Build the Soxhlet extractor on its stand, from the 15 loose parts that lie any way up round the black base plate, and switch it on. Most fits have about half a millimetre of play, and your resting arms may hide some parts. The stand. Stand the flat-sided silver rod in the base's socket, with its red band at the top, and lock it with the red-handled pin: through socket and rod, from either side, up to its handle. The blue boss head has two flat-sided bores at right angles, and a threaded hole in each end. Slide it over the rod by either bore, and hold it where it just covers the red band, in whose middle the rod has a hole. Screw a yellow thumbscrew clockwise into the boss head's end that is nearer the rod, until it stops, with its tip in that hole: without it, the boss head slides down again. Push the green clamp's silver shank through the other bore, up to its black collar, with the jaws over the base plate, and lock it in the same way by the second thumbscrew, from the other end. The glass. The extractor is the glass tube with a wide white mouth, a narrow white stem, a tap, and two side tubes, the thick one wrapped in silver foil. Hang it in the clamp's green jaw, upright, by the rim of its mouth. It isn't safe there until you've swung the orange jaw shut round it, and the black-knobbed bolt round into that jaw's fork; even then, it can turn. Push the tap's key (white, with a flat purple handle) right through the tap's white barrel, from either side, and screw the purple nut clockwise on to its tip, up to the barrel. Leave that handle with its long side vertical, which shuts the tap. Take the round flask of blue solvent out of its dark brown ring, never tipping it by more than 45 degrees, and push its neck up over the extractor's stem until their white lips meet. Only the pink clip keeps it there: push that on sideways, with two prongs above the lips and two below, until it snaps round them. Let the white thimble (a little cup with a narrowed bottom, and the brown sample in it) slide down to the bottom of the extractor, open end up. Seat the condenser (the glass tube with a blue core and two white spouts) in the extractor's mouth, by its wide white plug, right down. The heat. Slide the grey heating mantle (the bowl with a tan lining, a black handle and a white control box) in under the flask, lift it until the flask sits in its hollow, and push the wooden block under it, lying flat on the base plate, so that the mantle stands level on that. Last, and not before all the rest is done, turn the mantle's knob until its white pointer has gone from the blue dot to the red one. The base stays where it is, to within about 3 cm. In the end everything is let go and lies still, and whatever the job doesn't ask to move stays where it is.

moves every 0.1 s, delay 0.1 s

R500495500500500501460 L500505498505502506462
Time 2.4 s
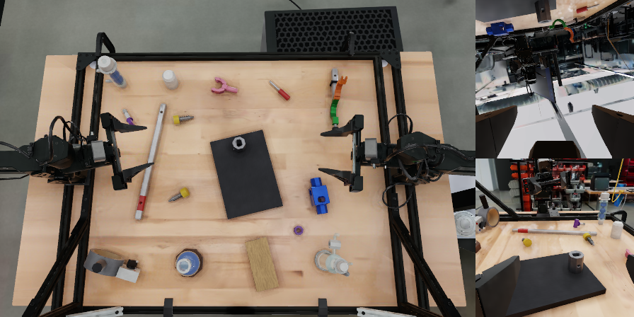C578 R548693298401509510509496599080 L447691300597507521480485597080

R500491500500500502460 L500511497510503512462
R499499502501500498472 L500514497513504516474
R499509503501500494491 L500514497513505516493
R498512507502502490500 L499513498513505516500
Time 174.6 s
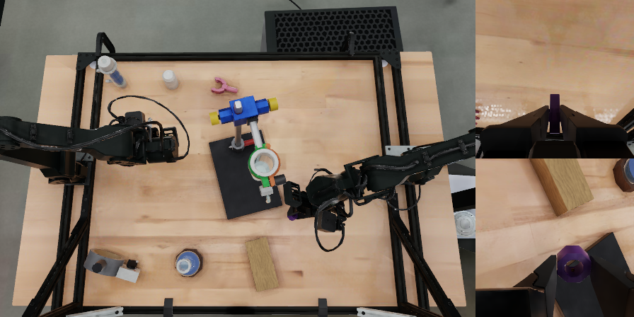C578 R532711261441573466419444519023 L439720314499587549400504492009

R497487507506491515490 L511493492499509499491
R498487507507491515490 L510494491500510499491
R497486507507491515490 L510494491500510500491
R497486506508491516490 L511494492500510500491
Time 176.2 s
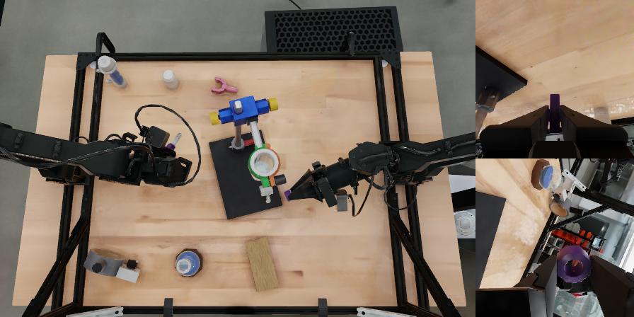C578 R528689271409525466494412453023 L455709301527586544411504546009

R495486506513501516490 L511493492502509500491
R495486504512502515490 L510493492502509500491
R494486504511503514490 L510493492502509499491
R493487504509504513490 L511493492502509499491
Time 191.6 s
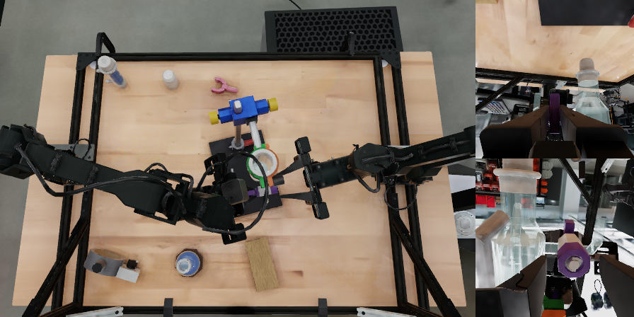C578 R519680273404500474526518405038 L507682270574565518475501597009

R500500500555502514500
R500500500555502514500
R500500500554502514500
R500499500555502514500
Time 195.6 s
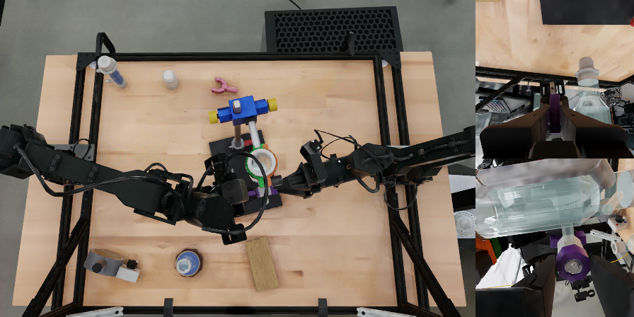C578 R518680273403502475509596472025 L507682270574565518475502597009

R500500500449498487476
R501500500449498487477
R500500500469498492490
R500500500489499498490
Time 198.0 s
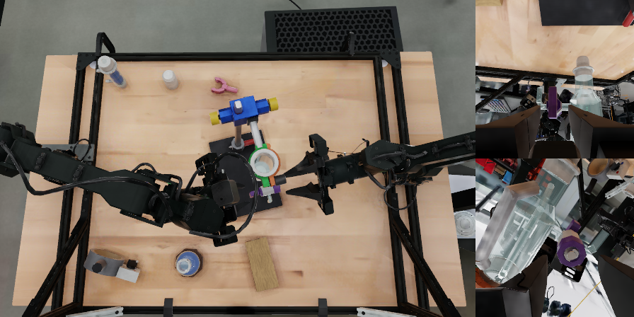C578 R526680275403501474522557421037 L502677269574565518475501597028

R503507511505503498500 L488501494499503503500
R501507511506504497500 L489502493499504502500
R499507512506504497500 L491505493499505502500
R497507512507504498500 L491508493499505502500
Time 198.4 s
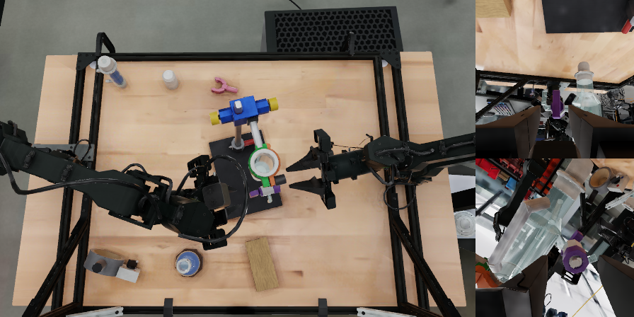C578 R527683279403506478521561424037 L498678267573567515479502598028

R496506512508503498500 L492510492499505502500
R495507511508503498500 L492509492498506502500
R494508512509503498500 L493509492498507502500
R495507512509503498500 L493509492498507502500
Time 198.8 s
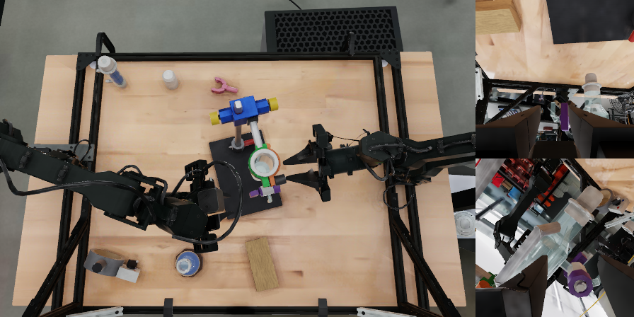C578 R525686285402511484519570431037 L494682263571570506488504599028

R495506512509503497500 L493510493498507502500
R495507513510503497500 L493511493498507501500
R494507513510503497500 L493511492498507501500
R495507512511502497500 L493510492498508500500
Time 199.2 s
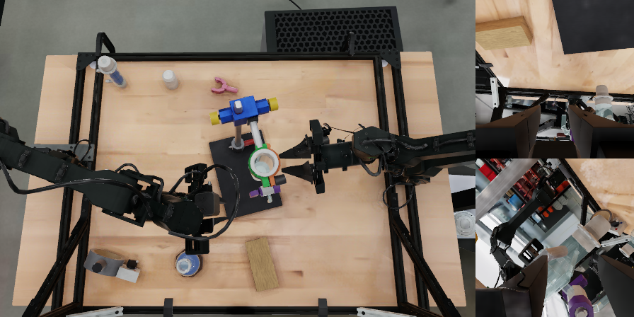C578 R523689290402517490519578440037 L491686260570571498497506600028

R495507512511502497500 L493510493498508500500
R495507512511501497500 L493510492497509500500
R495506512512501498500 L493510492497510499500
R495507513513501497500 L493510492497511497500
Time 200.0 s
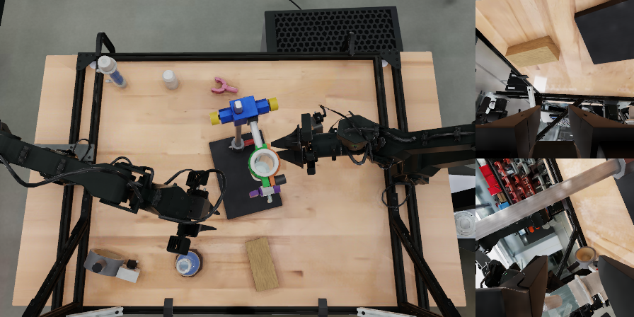C578 R519695300404527499526591469037 L485694254570565470528514595028

R495507512515499496500 L490508492496516491500
R495507513515499496500 L490506492497515490500
R495507512515498496500 L489505492497515490500
R495507512516497497500 L489505492498514490500
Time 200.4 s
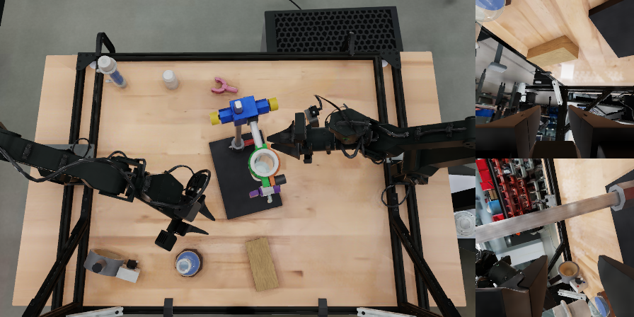C578 R518698304405531502531594486037 L482697252570555454546514587028

R496507512516497497500 L489506492498513491500
R496507512516497496500 L489506492498511493500
R495507512516497496500 L489506492499510494500
R495507512516497496500 L490507493499509494500
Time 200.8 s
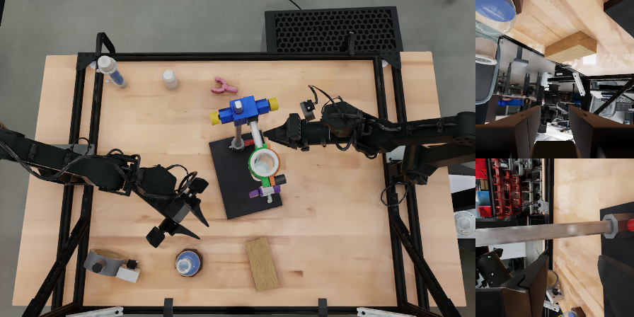C578 R516701310407536505536593511037 L477699248566545440563510577028

R495507512516496496500 L489507493499509495500
R495506513516496496500 L489507493499508496500
R495507512516496496500 L490508493499507496500
R495507512516496496500 L490509493499507496500
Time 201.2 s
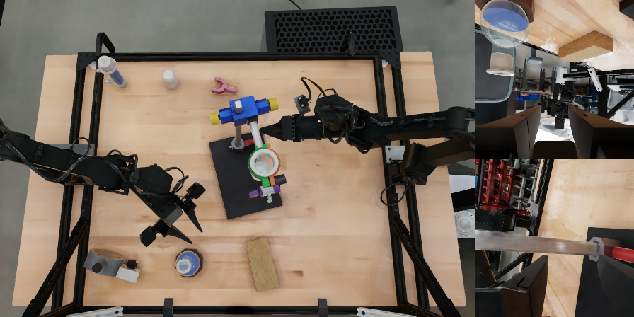C578 R514704315409540507540586533037 L473702246562540432572506569028

R495507512516495496500 L490507492500507497500
R496507513515495497500 L490507492500507497500
R496507512514495497500 L490508492499506498500
R495506512514496497500 L490508492499506498500
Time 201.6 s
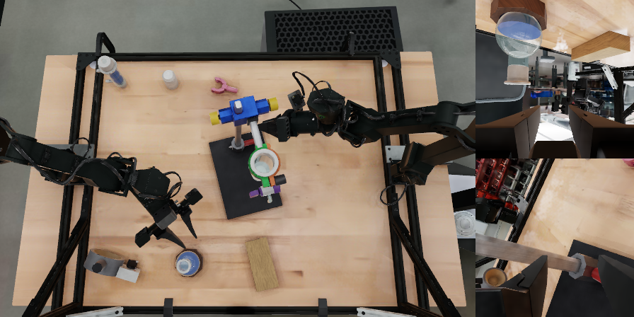C578 R513706319410542509541576550037 L470705243557537427578503563028

R495506512514496496500 L490508493499506498500
R495507512513495496500 L491508492499506499500
R495507512513495496500 L491509492499506499500
R496507512513496497500 L491509492500505499500
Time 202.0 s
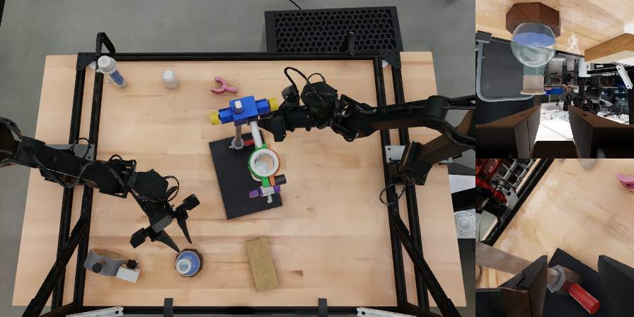C578 R511709325411545511540562568037 L466708240551535422583503556028

R496507512512496497500 L492509492500505499500
R496507513511496497500 L494508491500504499500
R495506512511496497500 L493509491499504500500
R495507512511496497500 L496507493499503500500
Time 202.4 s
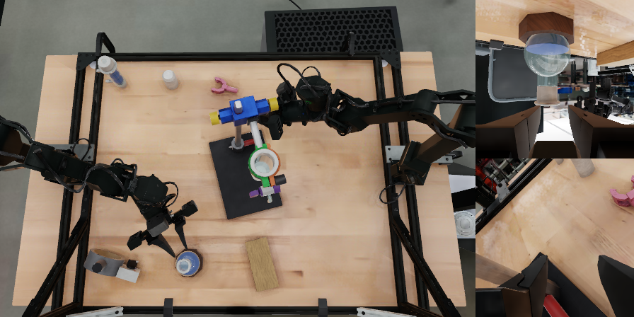C578 R509712330413547513538549579037 L463712236547534418586501550028

R495506512510497497500 L499505496
R496505513510497497500 L500503497
R496506513509497497500 L500501498
R496506513509497498500
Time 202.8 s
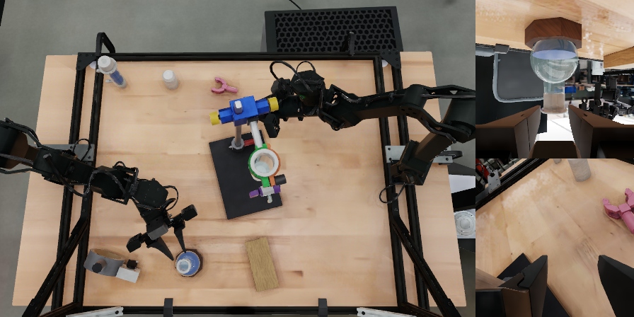C578 R508714334414548514535538586037 L462713235546533418587502549028

R496506512509497498500
R496506512509497498500
R496506513509498498500
R496506513508498498500
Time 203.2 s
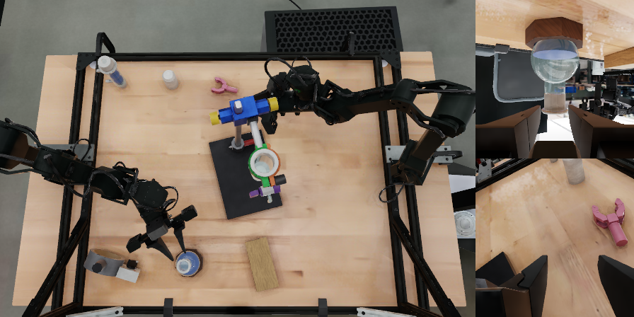C578 R506718339415549517532525591037 L462713235546533418587502549028

R495505513508498498500
R496506513507498498500
R496505513507498498500
R496506512506498498500
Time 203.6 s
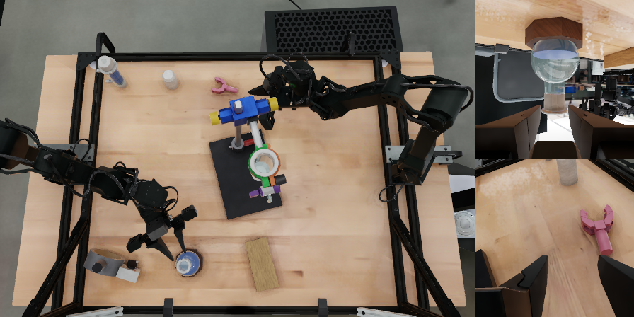C578 R505720344415550519530516594037 L462713235546533418587502549028

R496505511506499498500
R497505510505499499500
R497504508504499499500
R497504508503499499500
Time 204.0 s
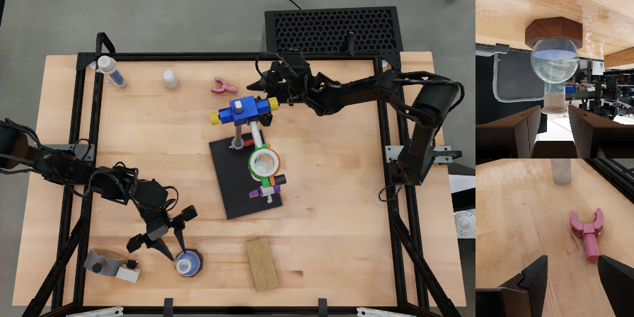C578 R504722348416550520528508596037 L462713235546533418587502549028

R497503507503500499500
R497503507503500499500
R498503506503500499500
R498503506503499500500
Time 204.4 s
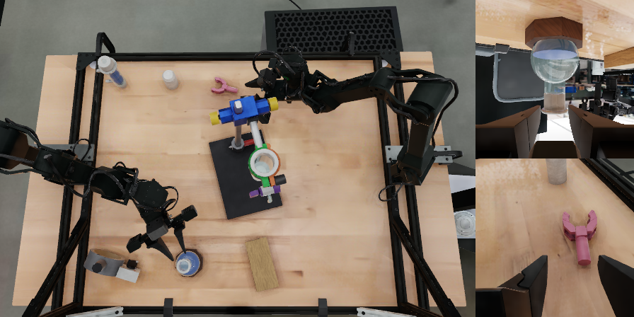C578 R502723351417551522528504596037 L462713235546533418587502549028

R498503505
R498501504502500500500
R498501503
R498503503502500499500
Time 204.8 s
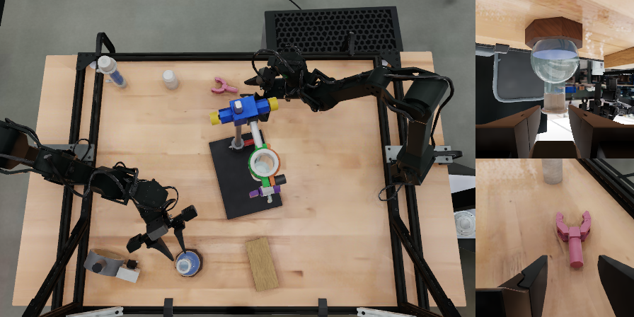C578 R502724352416550523527502596037 L462713235546533418587502549028

R497504504
R497502504
R498502504
R497503503501500500500
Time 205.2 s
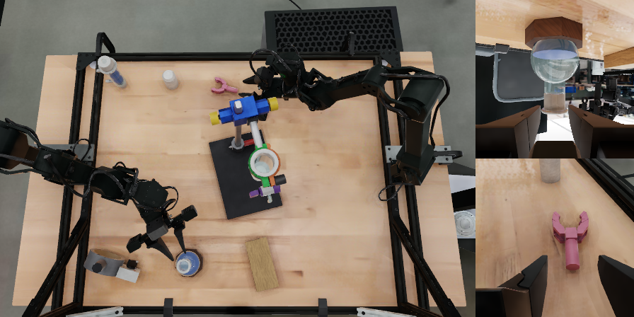C578 R501726354417550524527500596037 L462713235546533418587502549028

R497503503502500500500
R497502504
R498502503501499500500
R499501502
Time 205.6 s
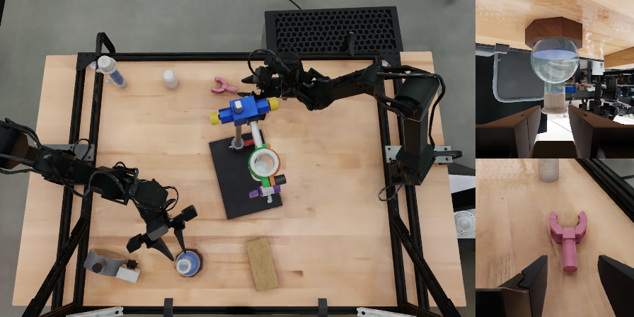C578 R500727355417550524527499596037 L462713235546533418587502549028

hold
hold
hold
hold
R496504501 L500500500500501500524
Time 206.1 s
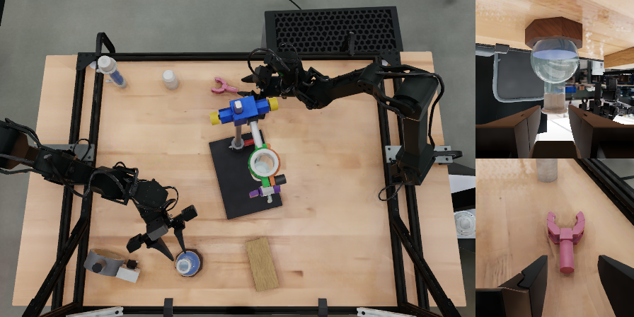C578 R500727355417550524527498596037 L462713235546533418587502549028

R493507502 L500501500500501500524
R495506501 L500501500501500500514
R495505502 L502503496
R493506502 L503505494
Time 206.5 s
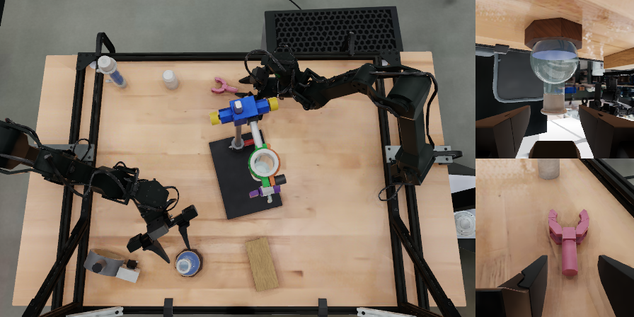C578 R498729355417550523526498597037 L462714234546534418587502549051

R493507502500501500500 L504506493
R494507501 L504505494
R496504501 L503504495
R496503501 L502504496
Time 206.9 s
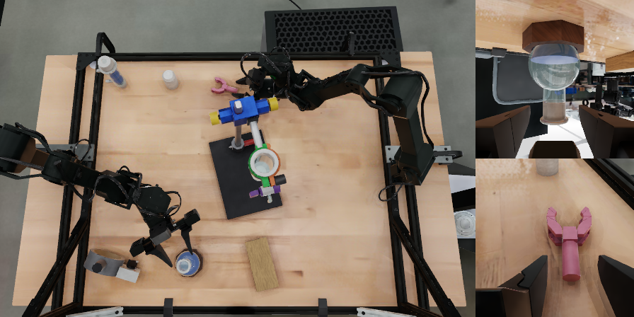C578 R495732356417550524527498596037 L464716232546534418587501549051

R496504501 L502504496
R496505501 L503504496
R496504501 L502504496
R497504501 L503503497
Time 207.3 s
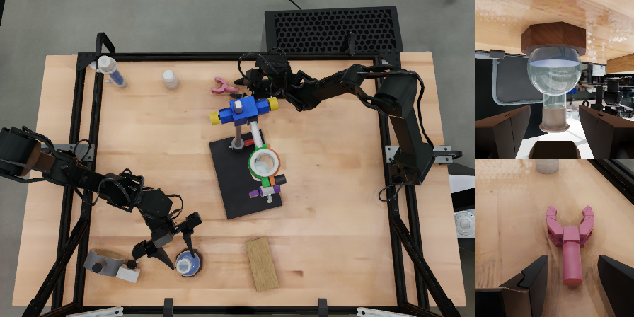C578 R494733356417550524527498596037 L465717230546534418587501549051

R497503501500501500500 L503503496
R497503501 L503503497
R497503501 L501503497
R498501501 L501503497
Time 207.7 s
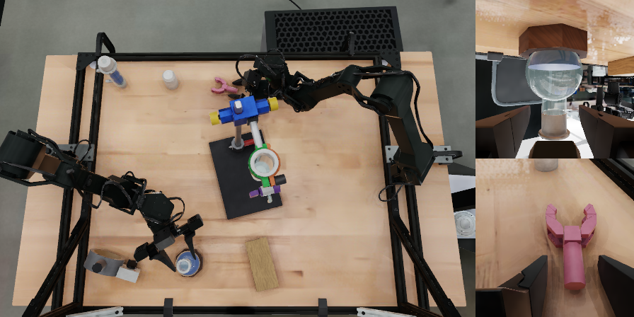C578 R493735357417550525528498596037 L465718229545534418587501549051

L502504497
L502504497
L502503496
L502503496
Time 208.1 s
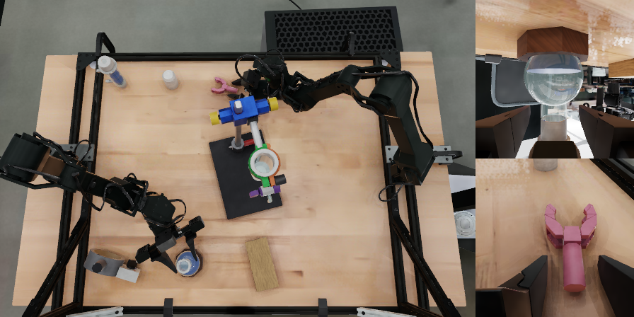C578 R493735357417550525528498596037 L466720228546534418587501549051

L502503497
L501502498
hold
hold
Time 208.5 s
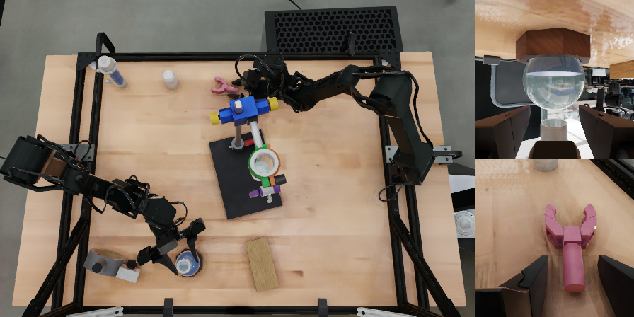C578 R493735357417550525528498596037 L467720227546534418587501549051

hold
hold
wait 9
R500501500500500500464 L500499500499500500460
R500500500500500500464 L500500500499500500460
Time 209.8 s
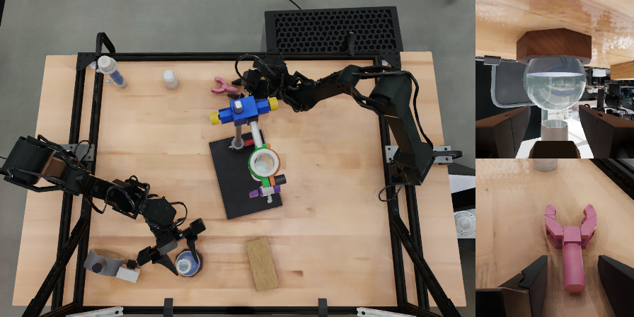C578 R493735357417550525528498596025 L467720227545534418587501549039

R500500500500500500476 L499501500500500500461
R500500500500500500488 L500500501500500500473
R500500499500500500488 L500500501500500500473
R500500500500500500488 L500501500500500500473
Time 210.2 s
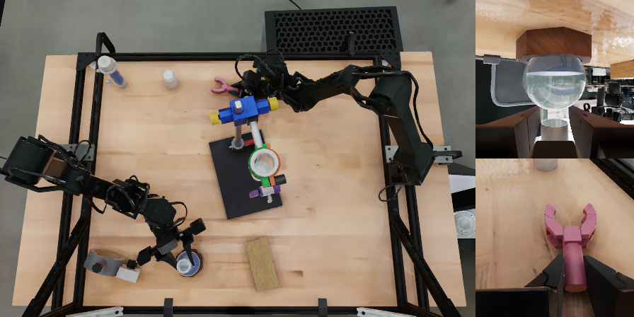C578 R493735357417550525528498596013 L467720227545533417587502549028

hold
hold
hold
hold
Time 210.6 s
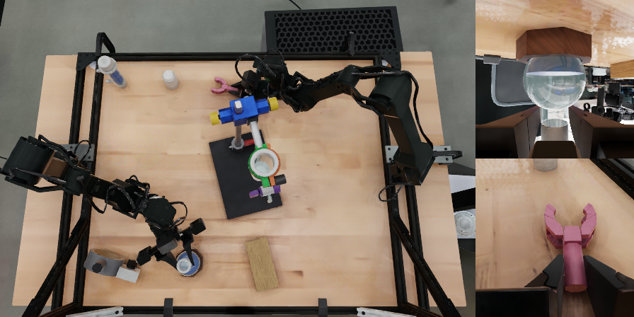C578 R493735357417550525528498596013 L467720227545533417587502549028

R500494500 L500494500
R501488499 L500488500
R501486498 L500485500
R505490494501498497490 L503483500500499499490
R508493491501496495490 L505484501
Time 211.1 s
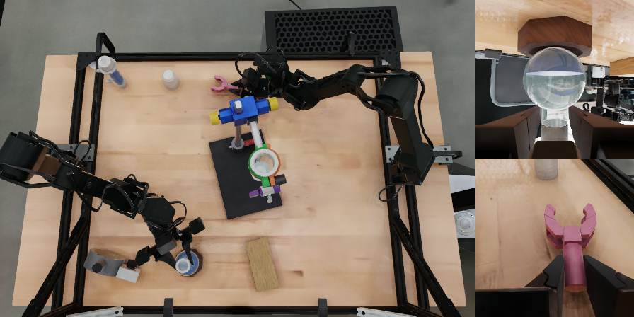C578 R493730356418551525527498596013 L467717227546535418587503549028

R509495490500496495490 L505485502500499499490
R508496490500496496490 L509488505500497498490
R509497489500496496490 L512492506501495498490
R509497489501495496490 L514493506501495497490
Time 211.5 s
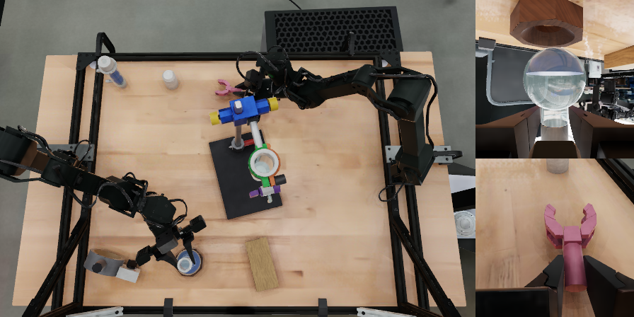C578 R497729352420556520521496598013 L470713229549536421585501553028

R509496489501495496490 L513494507501495497490
R508496489500495496490 L514494508501495498490
R508495489500496497490 L513496507501495498490
R508495488500496497490 L513496507501495498490
